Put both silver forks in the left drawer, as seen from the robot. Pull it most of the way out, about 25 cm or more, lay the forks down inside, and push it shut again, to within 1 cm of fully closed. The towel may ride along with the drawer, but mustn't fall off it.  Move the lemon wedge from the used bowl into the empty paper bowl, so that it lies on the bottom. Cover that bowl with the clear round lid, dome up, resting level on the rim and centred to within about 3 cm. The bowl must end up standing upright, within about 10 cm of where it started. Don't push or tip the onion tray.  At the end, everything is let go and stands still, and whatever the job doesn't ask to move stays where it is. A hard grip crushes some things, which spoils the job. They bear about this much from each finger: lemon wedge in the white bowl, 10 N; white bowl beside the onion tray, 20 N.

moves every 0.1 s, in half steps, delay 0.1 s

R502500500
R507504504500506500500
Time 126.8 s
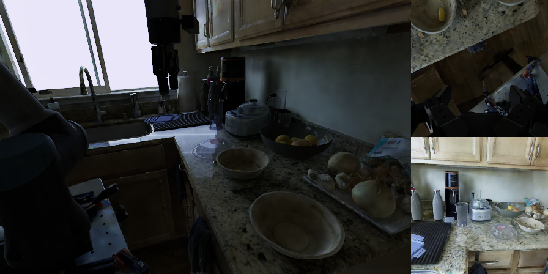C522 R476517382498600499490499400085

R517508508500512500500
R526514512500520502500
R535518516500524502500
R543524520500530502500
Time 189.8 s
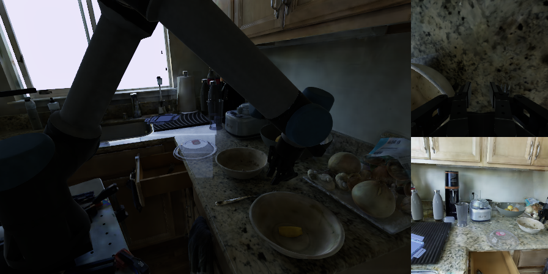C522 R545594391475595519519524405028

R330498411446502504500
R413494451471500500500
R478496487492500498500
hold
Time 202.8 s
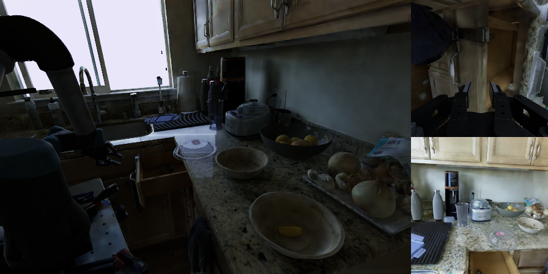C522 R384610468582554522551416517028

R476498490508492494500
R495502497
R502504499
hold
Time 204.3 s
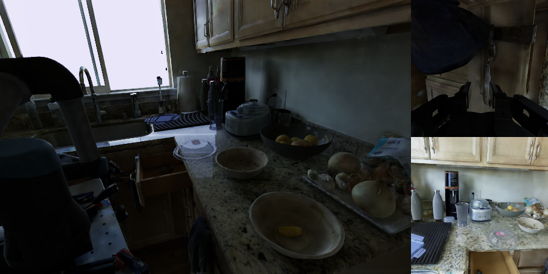C522 R389634468582551527548414516028

R499496504
R499496504
R500496502
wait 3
R511498507500500500472
R522498509500500500472
R530500511500500500475
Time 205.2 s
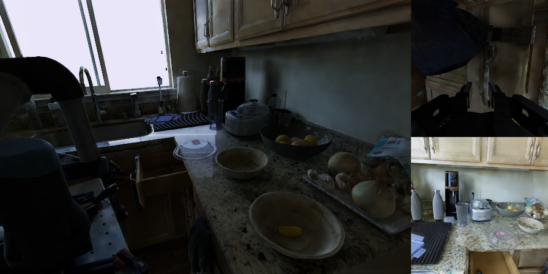C522 R390633469582550527548414516011

R531502509500500500489
R533504508
R533504508
R534506506
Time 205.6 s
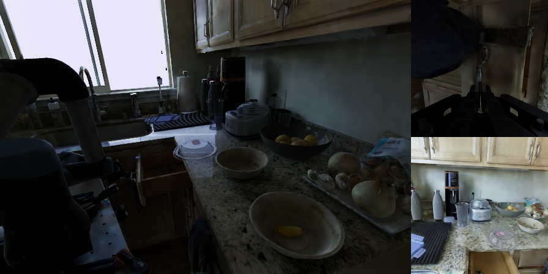C522 R396633472582550527548414516001

R524506503
R526506504
R528506504
R534508506
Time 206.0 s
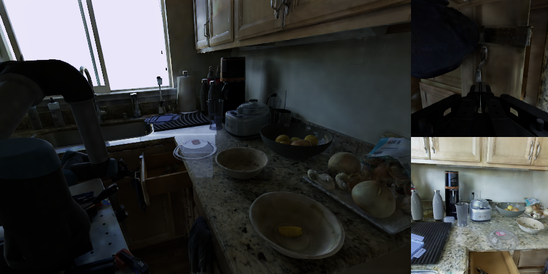C522 R400632473582550527548414516001

R533508508
R533508508
R533506508
R531506507
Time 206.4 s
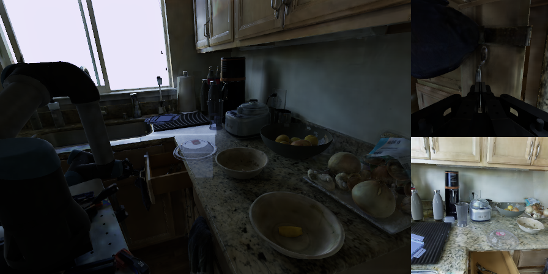C522 R406633475582550527548414516001

R526508504
R526508504
R527508506
R531506507
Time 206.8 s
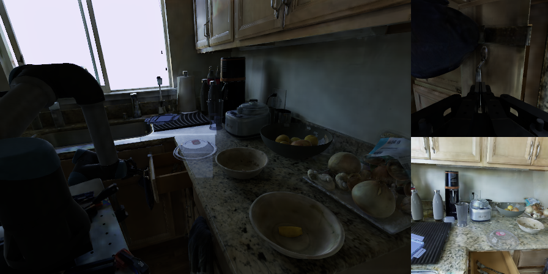C522 R411633476582550527548414516001

R533506508
R533506508
R533508508
R531508507
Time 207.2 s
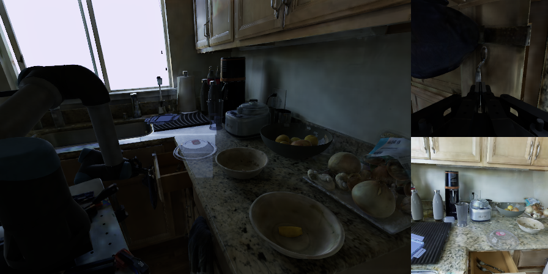C522 R417633478582550527548413516001

R523508505
R523508505
R527506506
R533506508
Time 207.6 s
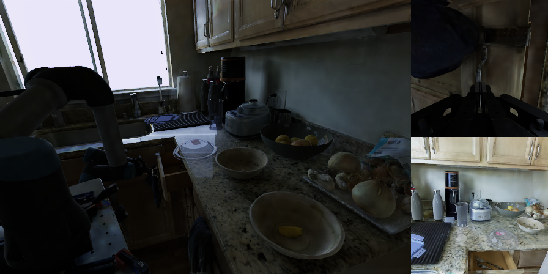C522 R421633480582550527548413516001

R533506508
R531508507
R531508507
R531508507
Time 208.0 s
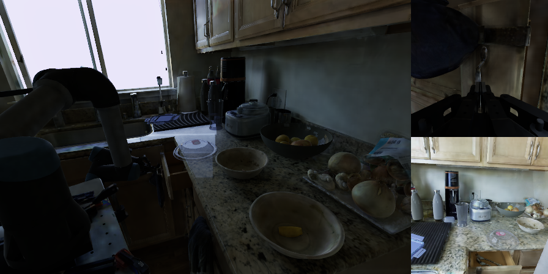C522 R427633482582550527548413516001

R523506505
R525506506
R527506506
R533508508
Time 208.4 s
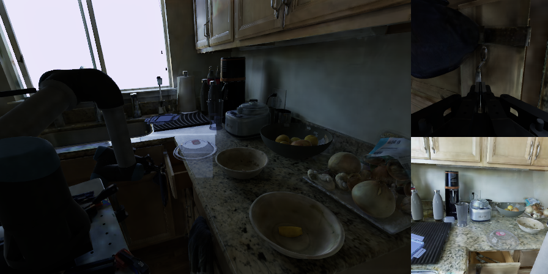C522 R432633483582550527548414516001

R531508507
R531508507
R531506507
R531506509
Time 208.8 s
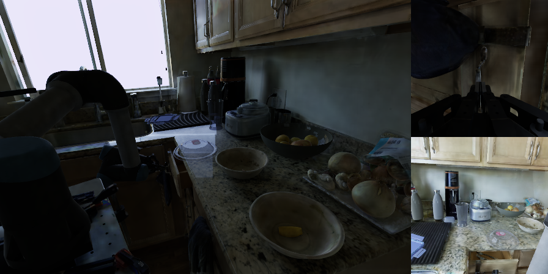C522 R437633485582550527548413516001

R525506506
R525508506
R527508506
R531508507
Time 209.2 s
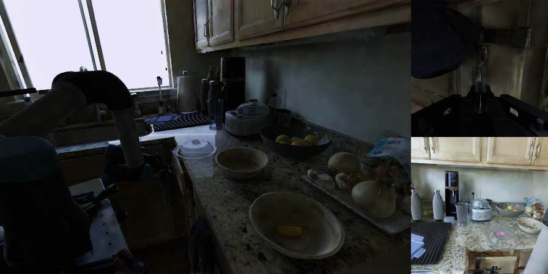C522 R442633487582550527548413516001

R531506507
R531506507
R533506508
R531508507
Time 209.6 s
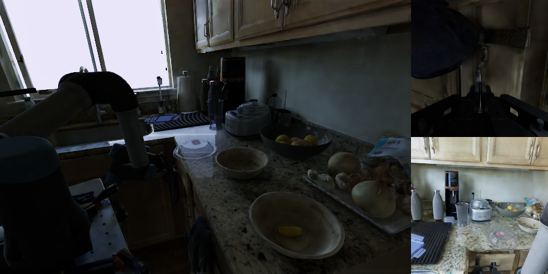C522 R448633489582550527548414516001

R523508505
R518508504
R514506503
R512506501
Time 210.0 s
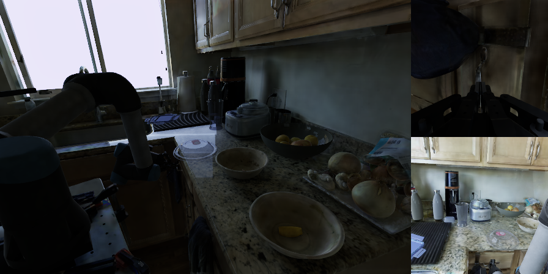C522 R452633490582550527548413516001

R510506500
R510506500
R510508500
R506508499
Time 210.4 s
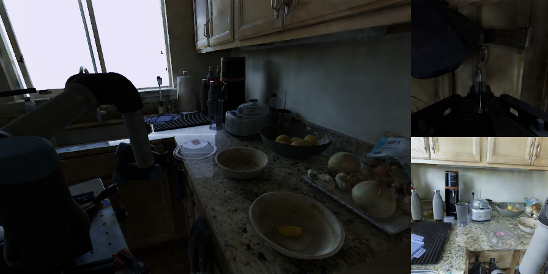C522 R453633490582550527548414516001

R502508499
R470482487498502500499
R440456474
R424434458497512495499
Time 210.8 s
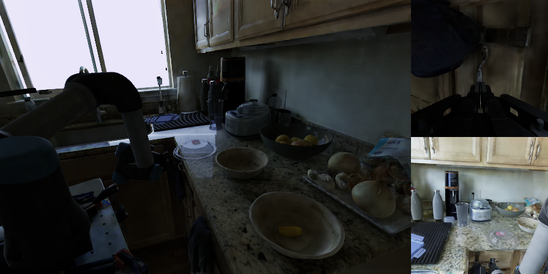C522 R449630488583550525548414516001

R430432449497520493499
R433432443498526491499
R431430443498524491499
R431430443498524491499
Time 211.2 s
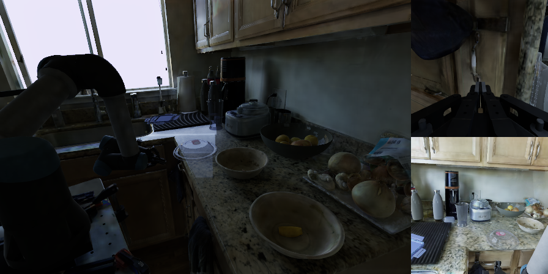C522 R436618478588547512545412512001

R431430443498524491499
R431430443498526491499
R431430443498526491499
R455452463499516494499
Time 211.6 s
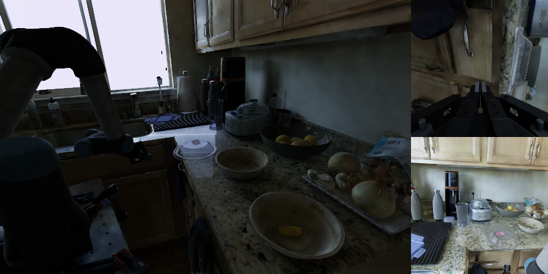C522 R424606467591542496542409507001

R481478485500506498499
hold
hold
hold
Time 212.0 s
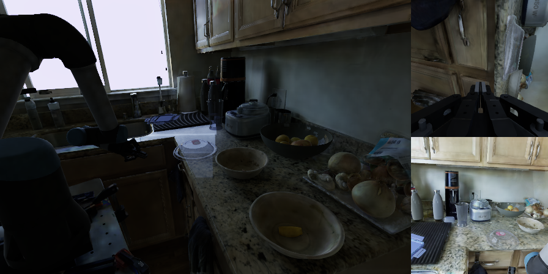C522 R422603465591541494541409506001

hold
R502496499
R512494494501502494499
R526488485501504486499
R538484478502506476499
R548480472500506471499
R553478473502504466499
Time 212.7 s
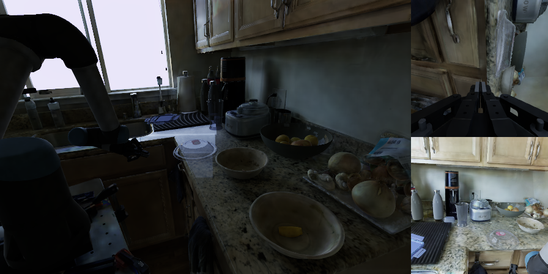C522 R427600462595529492530405504001

R557476476502500466499
R555476482502494464499
R554480488502488466499
R550488497501482469499
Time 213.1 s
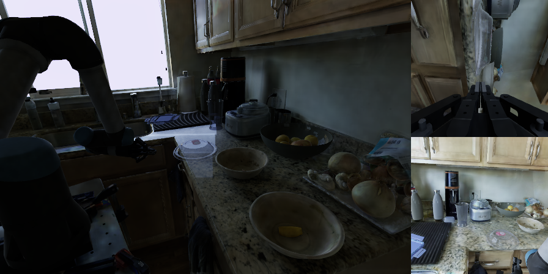C522 R438595459600507495507400503001

R544498504502476476499
R537508511500472484499
R530518513502470490499
R524528514500472498499
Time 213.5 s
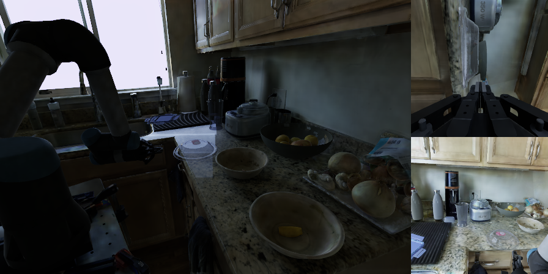C522 R445595461599495512495400502001

R518534512501474502499
R514536511498476508499
R509536506500480508499
R505530503498486508499
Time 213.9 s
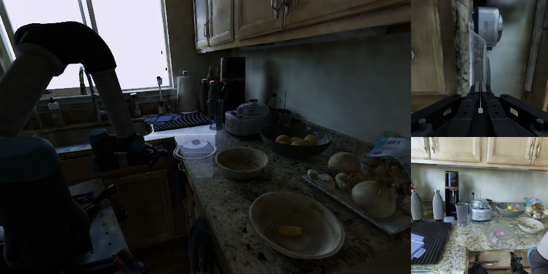C522 R447600464596498527498400500001

R504522499499492506499
R502512499
R502506499
R500504498
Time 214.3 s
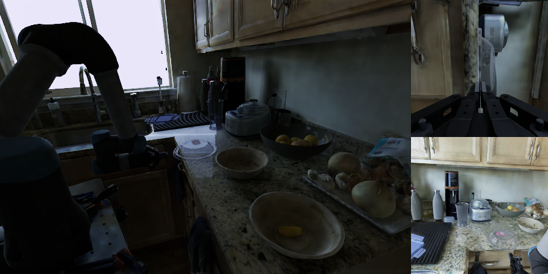C522 R448602464595500530500400501001

R500504498
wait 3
R508502502500500500529
R517500506500500500529
R521500507500500500528
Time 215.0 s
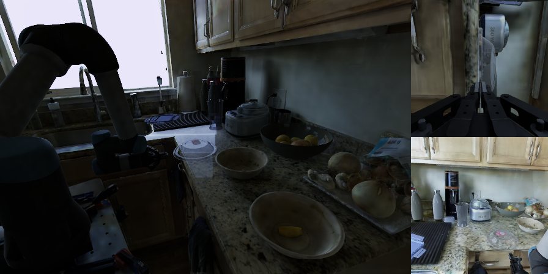C522 R449603464595500530500400501015

R519500506500500500515
R517500506
R517500508
R515500508
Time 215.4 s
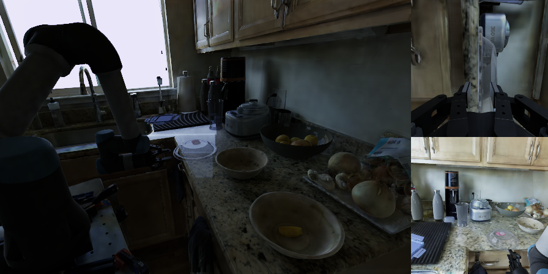C522 R452603465595500530500400501030

R513500505
R511500505
R509500504
R509502504
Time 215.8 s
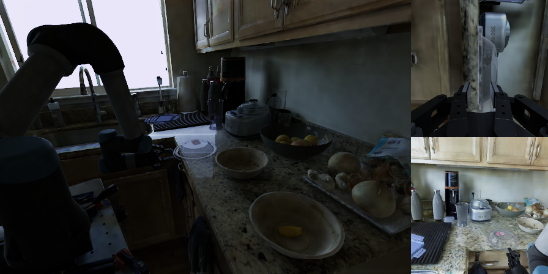C522 R454602466595500530500400501030

R510502502
R509500504
R507500504
R505500503
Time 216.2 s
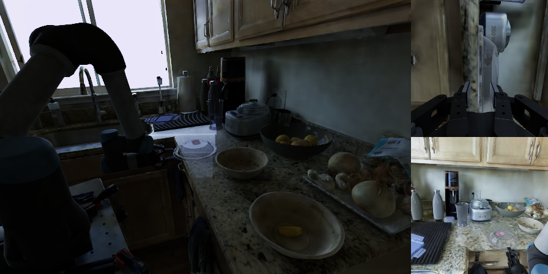C522 R456603466595501530500400501030

R505500503
R505498503
R505498503
R505500503
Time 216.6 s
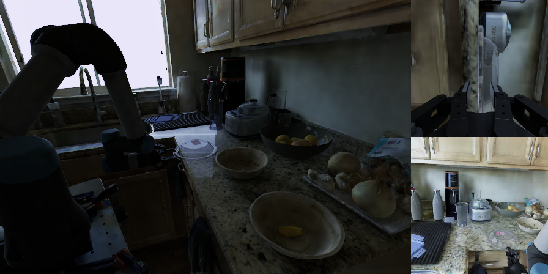C522 R457603467595501530500400501030

R507500504
R507500504
R505498503
R505498503
